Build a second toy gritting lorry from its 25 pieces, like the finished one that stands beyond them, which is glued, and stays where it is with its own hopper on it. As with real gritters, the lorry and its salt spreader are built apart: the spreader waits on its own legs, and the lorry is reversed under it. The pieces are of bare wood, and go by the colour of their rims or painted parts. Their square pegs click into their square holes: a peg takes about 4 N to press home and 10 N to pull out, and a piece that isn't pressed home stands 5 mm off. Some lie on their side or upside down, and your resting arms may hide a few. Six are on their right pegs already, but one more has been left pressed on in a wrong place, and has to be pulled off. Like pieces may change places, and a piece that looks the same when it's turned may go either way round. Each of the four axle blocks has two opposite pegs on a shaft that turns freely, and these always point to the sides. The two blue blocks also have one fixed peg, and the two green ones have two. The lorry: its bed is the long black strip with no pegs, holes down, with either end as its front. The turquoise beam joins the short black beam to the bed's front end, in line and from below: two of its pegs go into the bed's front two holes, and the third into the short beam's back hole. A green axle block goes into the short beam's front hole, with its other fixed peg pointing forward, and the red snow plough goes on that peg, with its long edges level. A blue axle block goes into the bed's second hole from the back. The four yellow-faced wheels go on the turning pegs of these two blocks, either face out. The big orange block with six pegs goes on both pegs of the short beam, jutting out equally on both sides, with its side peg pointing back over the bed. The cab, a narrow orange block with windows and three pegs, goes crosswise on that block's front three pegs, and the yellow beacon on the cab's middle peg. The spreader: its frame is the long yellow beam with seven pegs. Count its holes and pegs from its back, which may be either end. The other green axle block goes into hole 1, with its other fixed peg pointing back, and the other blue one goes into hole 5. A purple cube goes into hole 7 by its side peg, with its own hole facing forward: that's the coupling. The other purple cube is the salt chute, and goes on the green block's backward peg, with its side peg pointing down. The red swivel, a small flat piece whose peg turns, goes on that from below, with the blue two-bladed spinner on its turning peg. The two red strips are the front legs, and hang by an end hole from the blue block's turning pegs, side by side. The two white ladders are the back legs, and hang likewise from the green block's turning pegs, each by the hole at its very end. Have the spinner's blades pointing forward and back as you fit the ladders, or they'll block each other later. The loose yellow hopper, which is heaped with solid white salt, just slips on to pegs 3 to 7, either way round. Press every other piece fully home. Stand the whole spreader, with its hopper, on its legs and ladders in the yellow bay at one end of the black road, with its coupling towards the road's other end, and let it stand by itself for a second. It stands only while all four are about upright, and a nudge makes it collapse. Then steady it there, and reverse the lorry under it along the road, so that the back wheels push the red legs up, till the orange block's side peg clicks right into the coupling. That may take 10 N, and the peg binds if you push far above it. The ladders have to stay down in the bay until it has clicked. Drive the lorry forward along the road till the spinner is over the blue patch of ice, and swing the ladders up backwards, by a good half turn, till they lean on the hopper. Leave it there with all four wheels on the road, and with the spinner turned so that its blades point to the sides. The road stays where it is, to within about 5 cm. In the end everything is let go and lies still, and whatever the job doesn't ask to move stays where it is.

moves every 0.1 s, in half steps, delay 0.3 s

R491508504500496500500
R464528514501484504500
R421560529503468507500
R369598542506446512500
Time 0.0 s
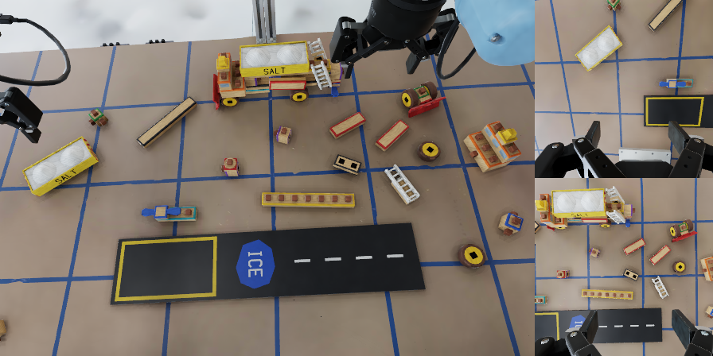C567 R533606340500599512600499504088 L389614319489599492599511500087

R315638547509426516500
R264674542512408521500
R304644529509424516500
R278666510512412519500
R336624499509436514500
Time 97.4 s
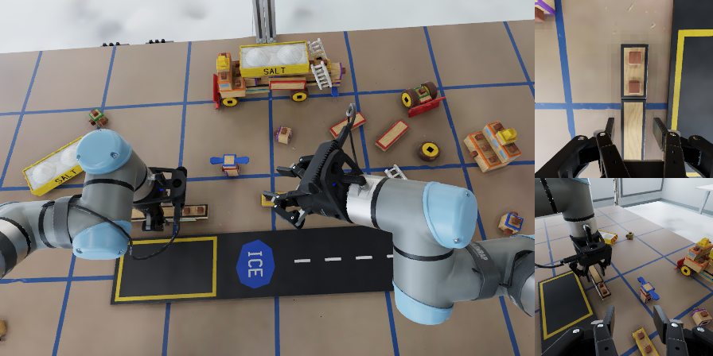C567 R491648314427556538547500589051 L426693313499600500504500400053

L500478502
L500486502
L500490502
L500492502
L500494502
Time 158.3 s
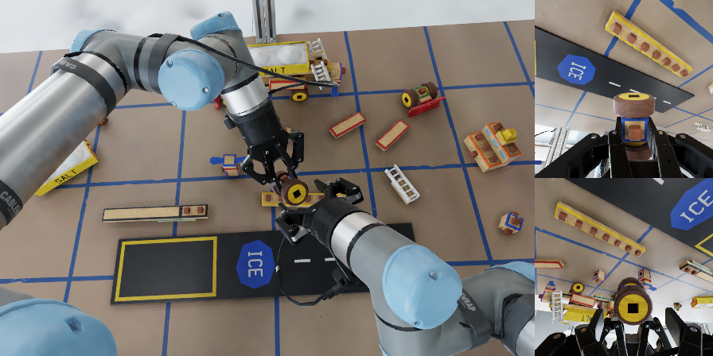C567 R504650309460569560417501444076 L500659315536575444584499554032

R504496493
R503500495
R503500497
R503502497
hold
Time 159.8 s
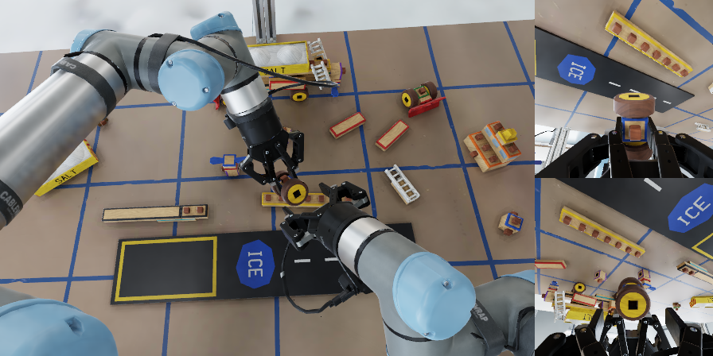C567 R506648306461569560417501444076 L500659315536575444584499554032

R609500501
R576500499
R546500498
R523500499
R511500498
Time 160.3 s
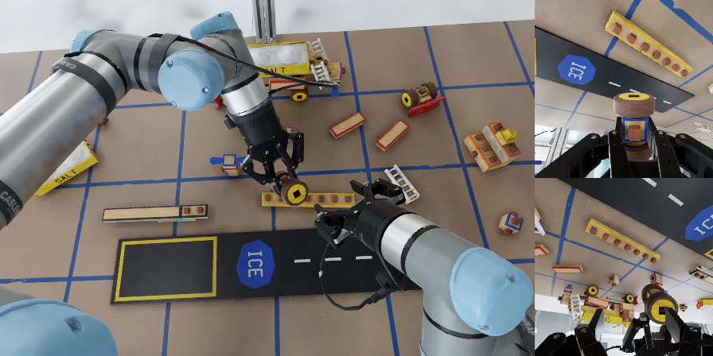C567 R521648308461570560417501444076 L500659315536575444584499554032

hold
hold
hold
R496500501
R496500501
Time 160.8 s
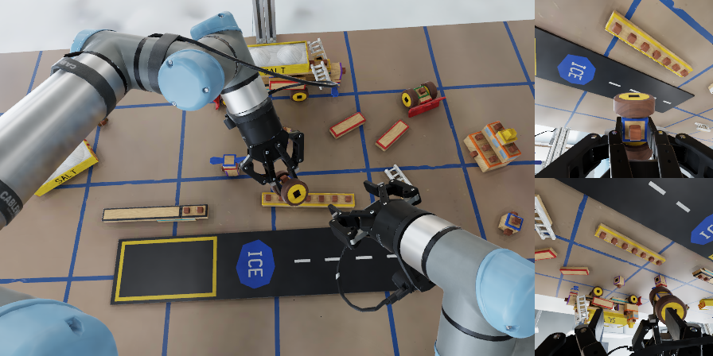C567 R526648307460569560417501444076 L500659315536575444584499554032

hold
hold
hold
hold
hold
hold
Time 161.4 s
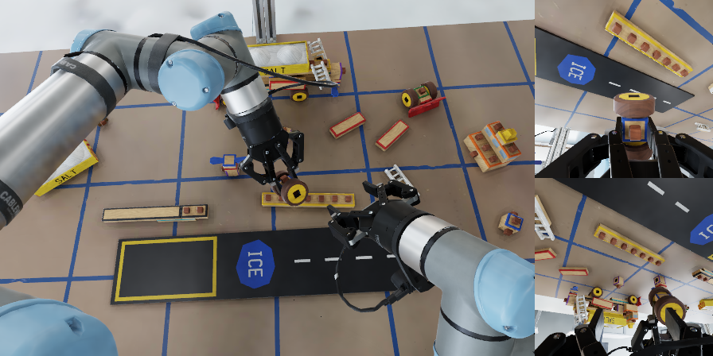C567 R525649307460570560417501444076 L500659315536575444584499554032

L499504498502502500490
L496516489506508501490
L494532474514514503490
L491550459523522507490
L486568443535530510490
L481582430544536514490
L473592422552540516490
L467596414557542519490
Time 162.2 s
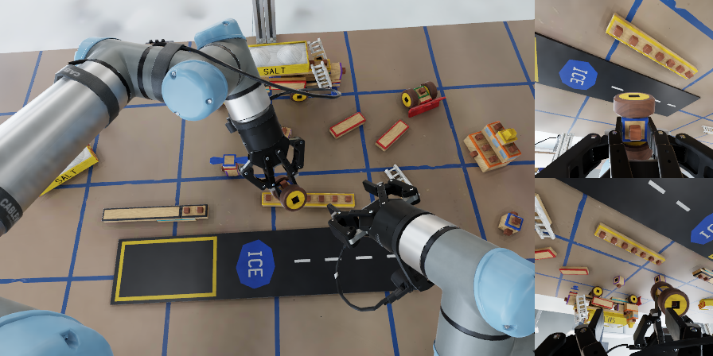C567 R525648307460569560417501444076 L499662312533578446587498550032

L461594413561544520490
L456588414563542521490
L452576415563540519490
L449564420559538518490
L449552427556534517490
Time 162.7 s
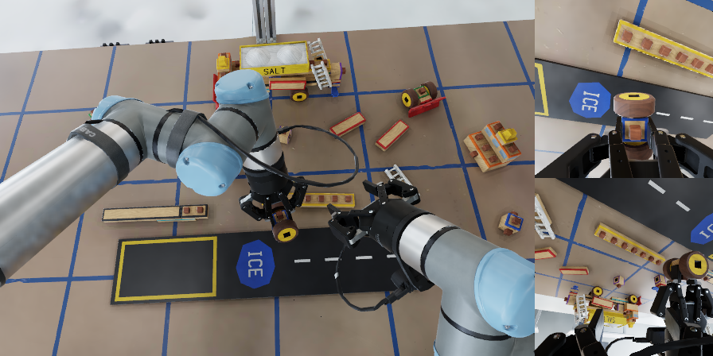C567 R525648307460569560417501444076 L495676300516592464595496530032

L453538436550528514490
L459528445542522512490
L468518460531516507490
L479510475519510505490
L487504485512506503490
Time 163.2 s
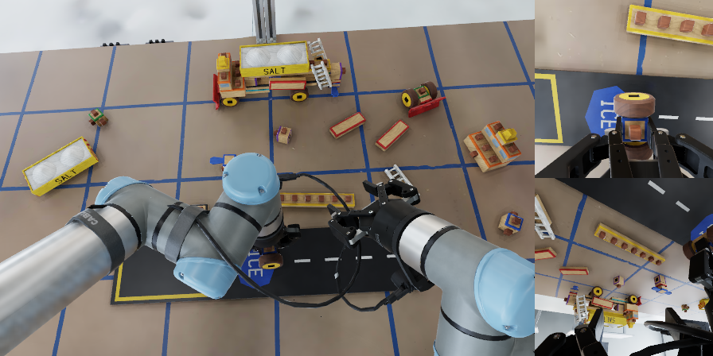C567 R525648307460569560417501444076 L488686289502600492599498510032

L494502492506504501490
L497500495
hold
hold
hold
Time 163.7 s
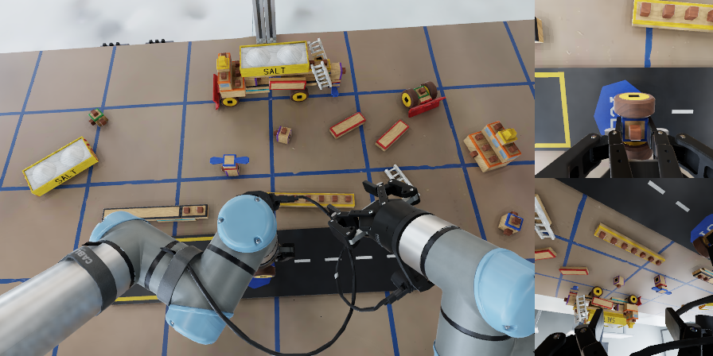C567 R525648307460569560417501444076 L485687285500600503600500505032

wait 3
L500502502
L500506502
L500510502
L500512500
L500516500
L500516500
L500514500
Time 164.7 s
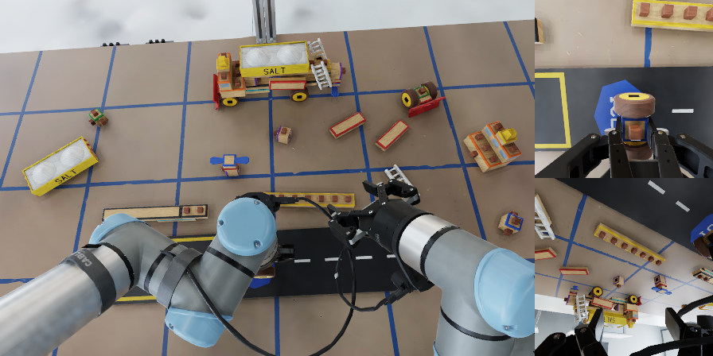C567 R525648307460569560417501444076 L485688285500600503600500504032

L500512500
L498512500
L498512500
L498512500
L498512500
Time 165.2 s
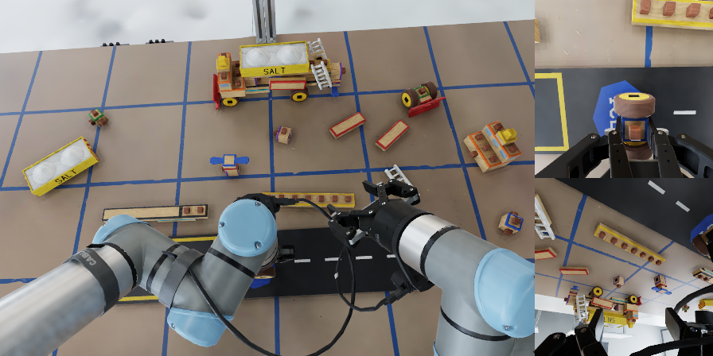C567 R525648307460569560417501444076 L485689285500600503600500504032

L500512500
L500510500
L500510500
L500508500
L498510500
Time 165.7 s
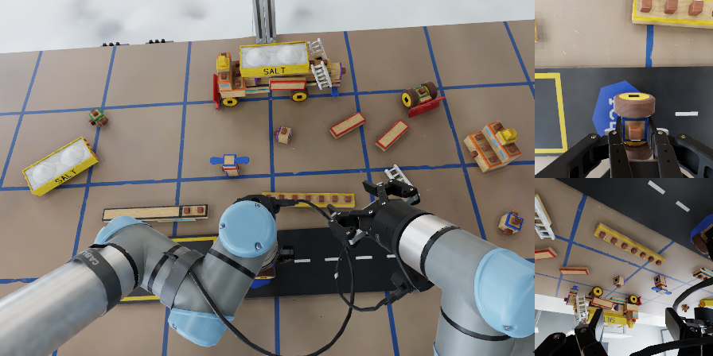C567 R525648307460569560417501444076 L485691285500600503600500504032

L498510500
L498510500
L498510500
L498508500
L500506500
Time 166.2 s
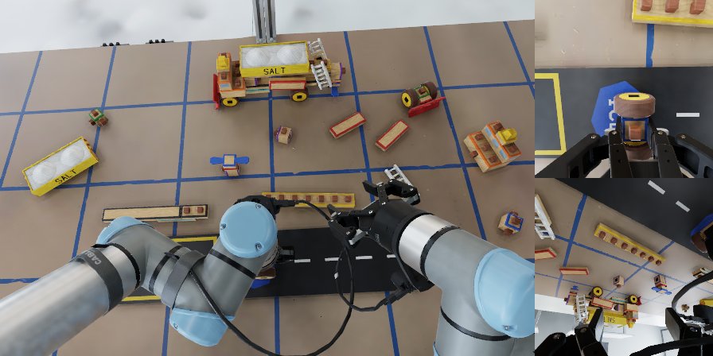C567 R525648307460569560417501444076 L485692285500600503600500504032

L500504500
hold
hold
hold
hold
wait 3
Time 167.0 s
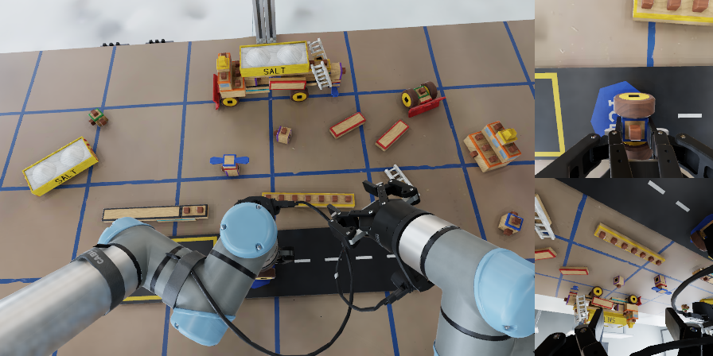C567 R525648307460569560417501444076 L485693285500600503600500504032

L500500500500498500522
L500500500500498500522
L500496500500498500522
L500492500500500500522
L500484500500500500516
L500478500
L500468500
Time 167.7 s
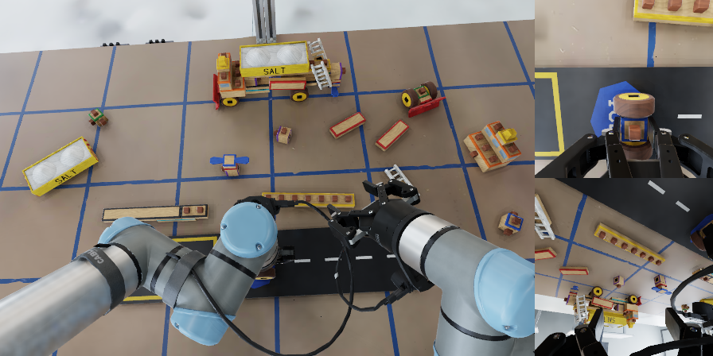C567 R525648307460569560417501444076 L485693285500600503600500505045

L500460500
L500456500
L500454500
L500458500
L500462500
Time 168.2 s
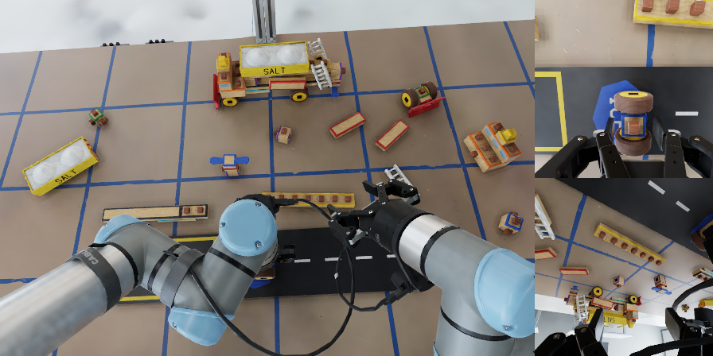C567 R525648307460569560417501444076 L485690285499600503600500505054

L500470500
L502476500
L502482500
L502488500
L502492500
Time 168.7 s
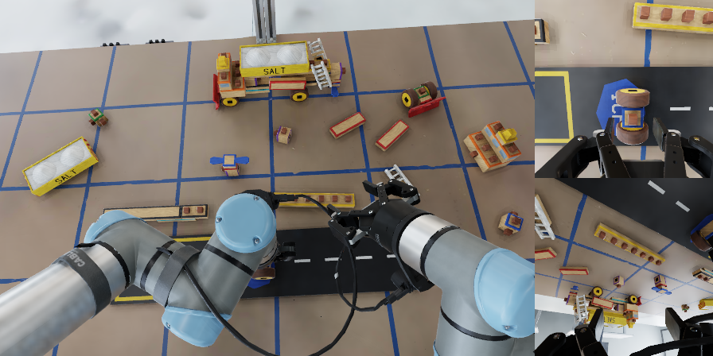C567 R525648307460569560417501444076 L485684285499600503600500505054

L500494500
L500496500
hold
hold
hold
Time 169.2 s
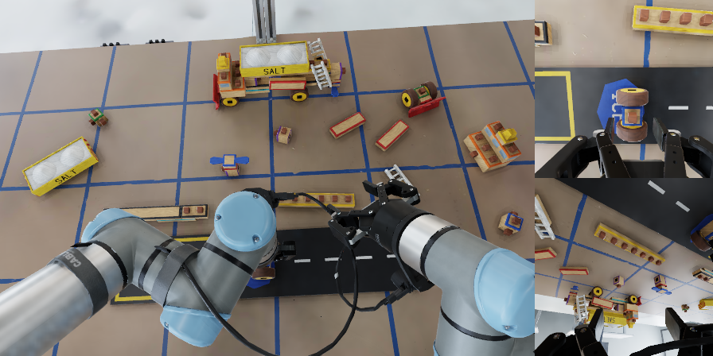C567 R525648307460569560417501444076 L485683285499600503600500505054

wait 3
L498500501
L491500504498504500500
L478498507496510499500
L462494514494516499500
L446492518492522498500
L431488521493528496500
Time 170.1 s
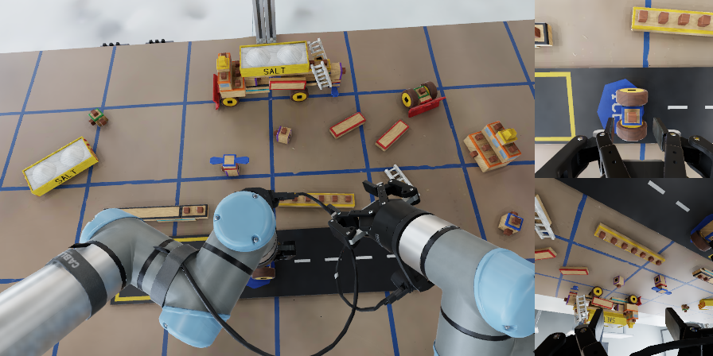C567 R525648307460569560417501444076 L485682285500600503600500504054

L421486523491534496500
L408484524489538493500
L400484522490542491500
L395482521488546489500
L391480518489548487500
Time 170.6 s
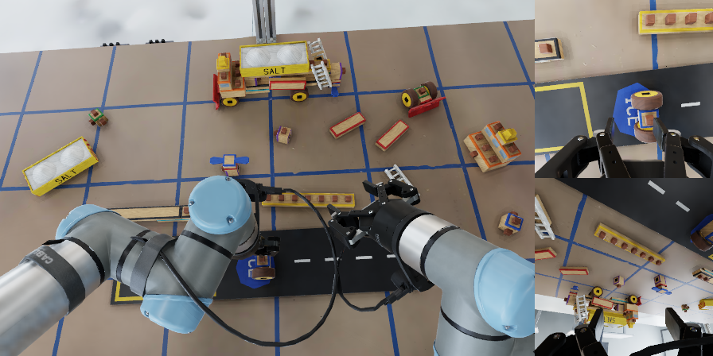C567 R525648307460569560417501444076 L477681288501600499600499492054

L390480515491550486500
L391478512491550484500
L391478508494550482500
L397480503496548481500
L403480500499546479500
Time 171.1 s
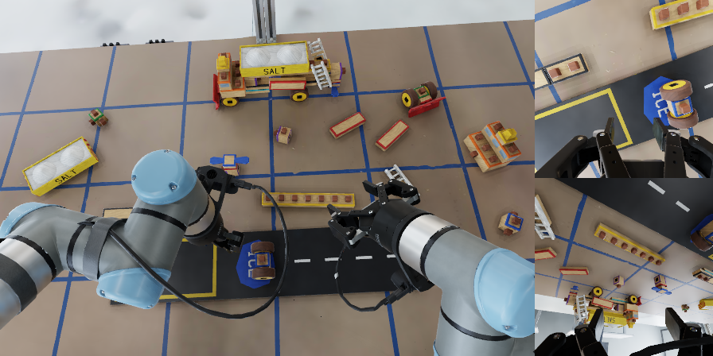C567 R525648307460569560417501444076 L461678291506600493595492468054

L410482498501544480500
L419482496500540482500
L430484494502534482500
L440486494502530484500
L454490494503524488500
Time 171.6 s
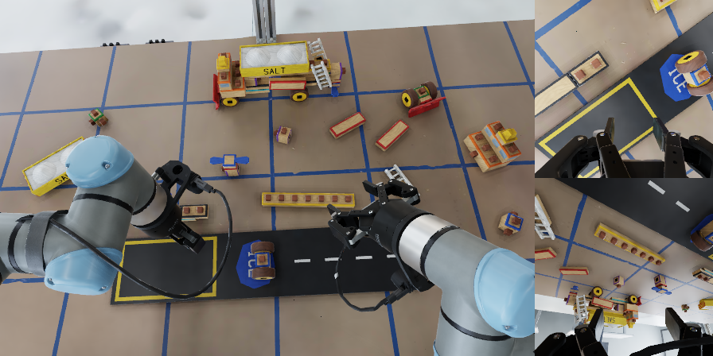C567 R525648307460569560417501444076 L446675291513598489582483446054

L466492494502516490500
L478496497501510494500
L488498497501506496500
L494498499
hold
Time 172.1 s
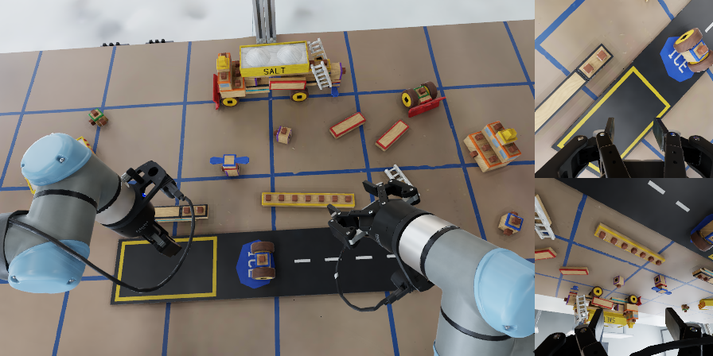C567 R525648307460569560417501444076 L438673291519597487572478435054

hold
hold
hold
L498500500
L492500500500504498500
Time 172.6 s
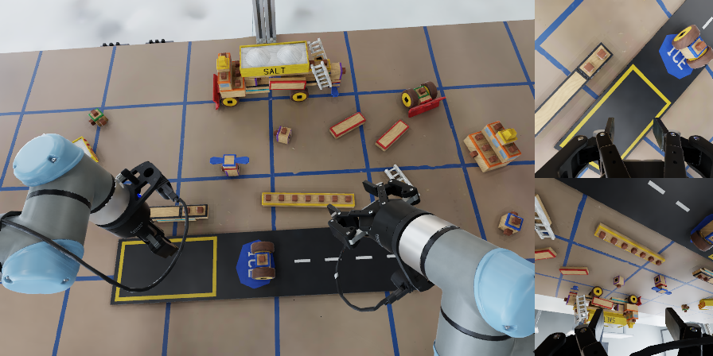C567 R525648307460569560417501444076 L436672290520597487570477433054

L484496498501508496500
L474494496502514492500
L463490493505520489500
L455488492506526485500
L445486487508530483500
L440482486511534480500
L436480483515538479500
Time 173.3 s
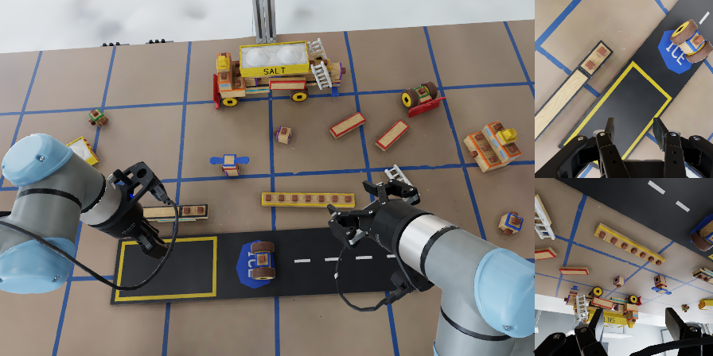C567 R525648307460569560417501444076 L434672290521597487567476430054

L434480483518540477500
L433478480520542476500
L433478478524542475500
L435478479526542475500
L438476477528542476500
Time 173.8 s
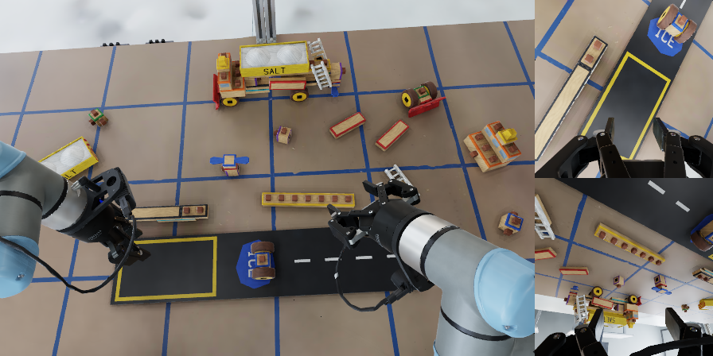C567 R525648307460569560417501444076 L424669288530595488549474417054

L441478478530540478500
L445478479531538481500
L451480480531534482500
L455482481530532484500
L462484485528528486500
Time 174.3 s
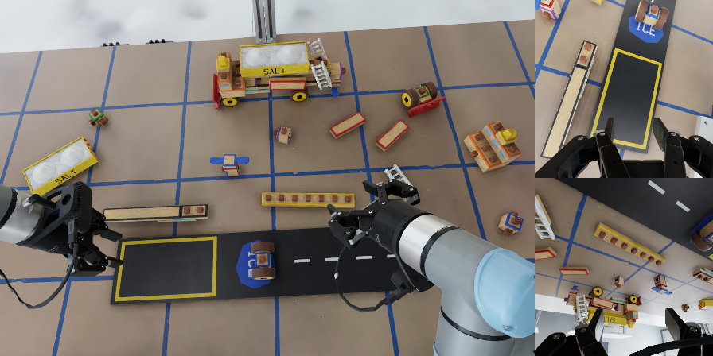C567 R525648307460569560417501444076 L415666285539592492529480406054

L468486486525524489500
L476488490520518492500
L481492492516514493500
L489494495509508496500
L495496497505506497500
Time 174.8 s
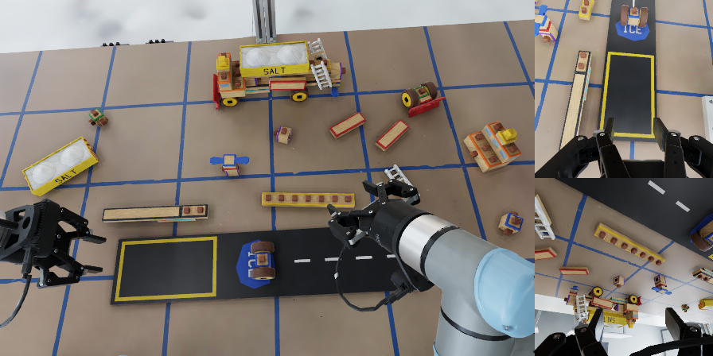C567 R525648307460569560417501444076 L408663282546589499511493401054

L496498499
hold
hold
hold
hold
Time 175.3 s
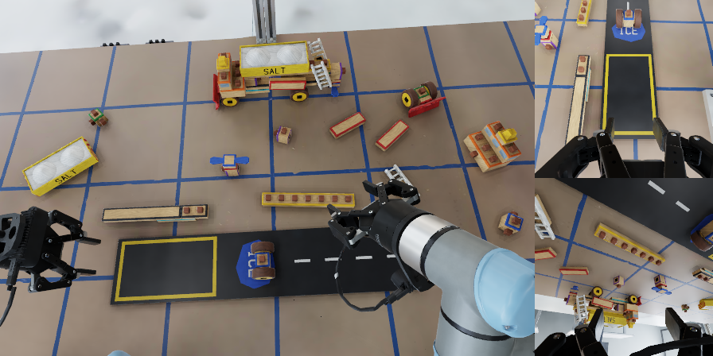C567 R525648307460569560417501444076 L406662281548588502505499400054

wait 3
R497500503498498500500
R487500513495494495500
R470502530492488492500
R448504547487480485500
R423510566480472479500
R396520578476462472500
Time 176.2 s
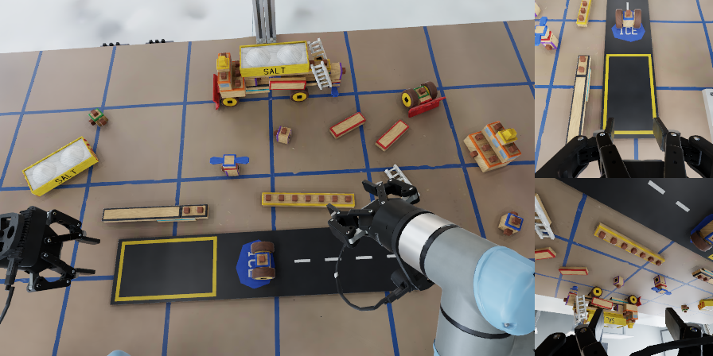C567 R525648308460570559417501444076 L406662281548587502505499400054

R365532586473454467500
R334548587470446460500
R305566578469440456500
R280584564470434452500
R262602543471428448500
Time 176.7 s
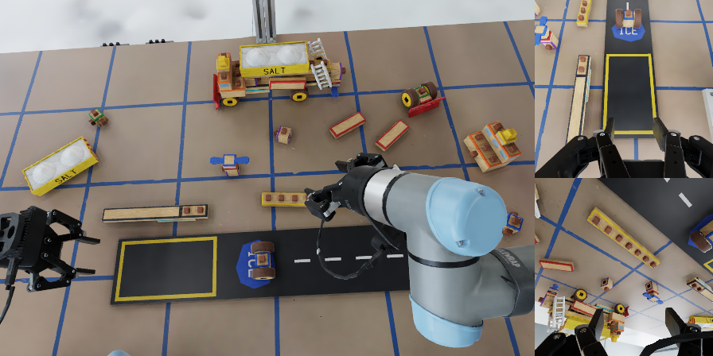C567 R513650318461580545427503431076 L406662281548588502505499400054

R312584524478444460500
R306594504478442460500
R303604483481442459500
R293618464481438457500
R291626445482436455500
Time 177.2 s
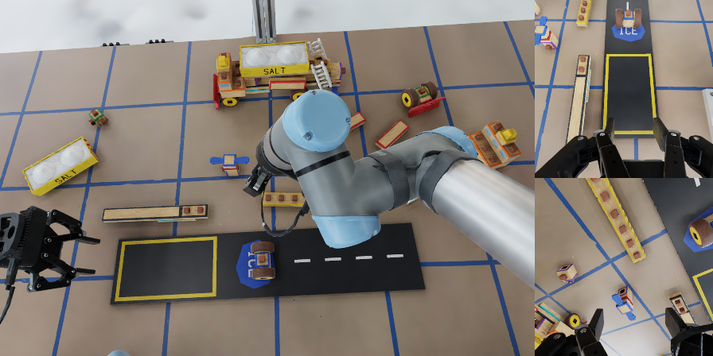C567 R482662327471593521455505411076 L406662281548588502505499400054

R304624432483438457500
R328616427486444462500
R360598431489452469500
R398574444493464478500
R435548460495478485500
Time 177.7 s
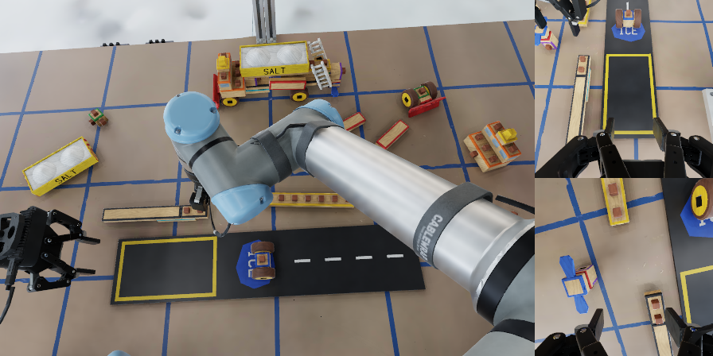C567 R452679322488599505485503401076 L406662281548588502505499400054

R464528477498488491500
R482514488499494496500
R491508494
R497504497
hold
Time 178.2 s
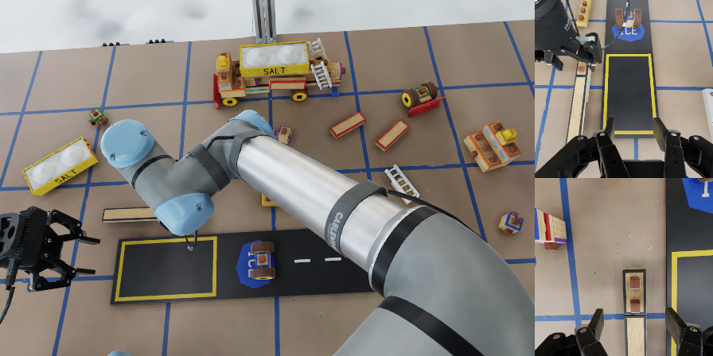C567 R438689315499600500503500400076 L406662281548588502505499400054

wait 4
R500502500
R500504500
R500510500500500500480
R500516500500500500480
R500522500500500500480
R500524500
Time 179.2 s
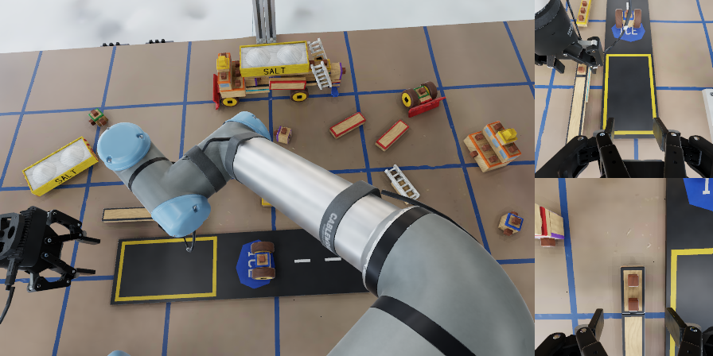C567 R437690314500600499504499400076 L406662281548588502505499400054

R500524500498500500491
R500520500
R500518498
R500516500
R500516500
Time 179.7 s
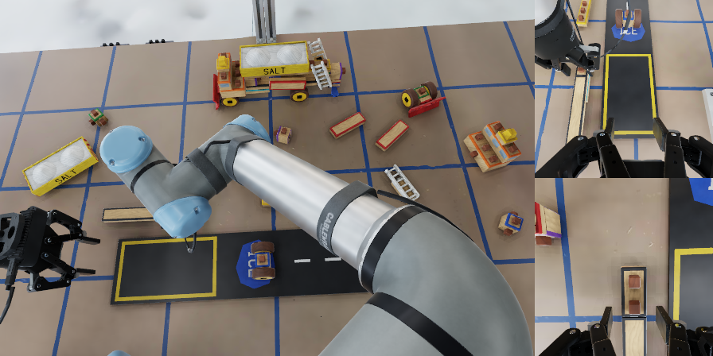C567 R437693314500600499504499400056 L406662281548588502505499400054

R500516500
R500514500
R502514500
R502514500
R502512500
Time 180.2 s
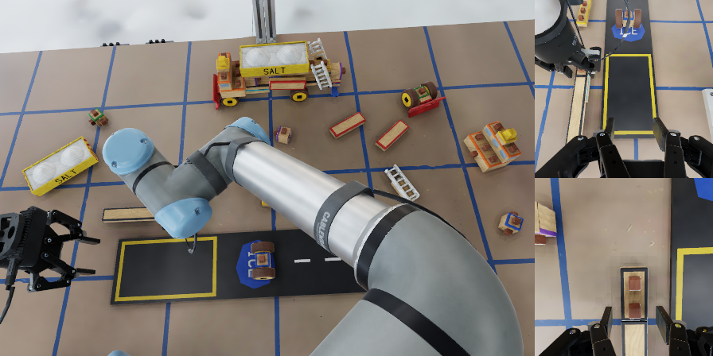C567 R436695314500600499504499400056 L406662281548588502505499400054

R502512499
R500512498
R500510498
R500510498
R500510500
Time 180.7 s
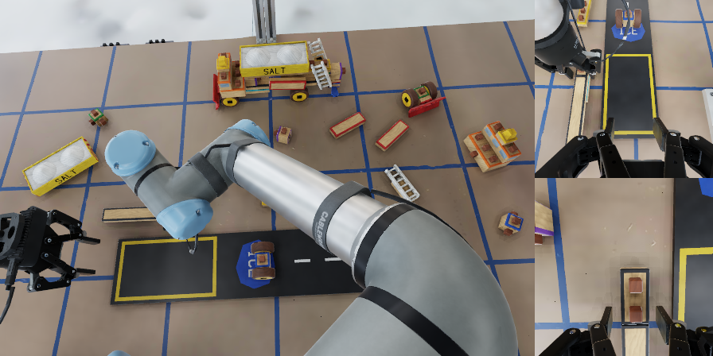C567 R436697314500600499504499400056 L406662281548588502505499400054

R502510500
R502510500
R502510499
R502510499
R500508498
